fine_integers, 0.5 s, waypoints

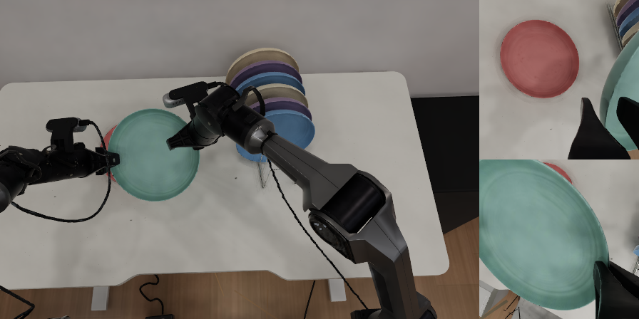R 377 51 235, 22 27 -94, 42 -89 -16, 3. L 351 242 210, 42 -42 -81, -16 -91 39, 31. Camera -9 -33 994, 41 -1 -91, -4 -100 -1
37734,5052,23466,-28275,-6003,-4038,278,35082,24249,20989,26375,-936,6365,3081

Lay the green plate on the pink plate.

37734,5052,23465,-28276,-6004,-4039,0,35107,24235,21101,26371,-1115,6375,0
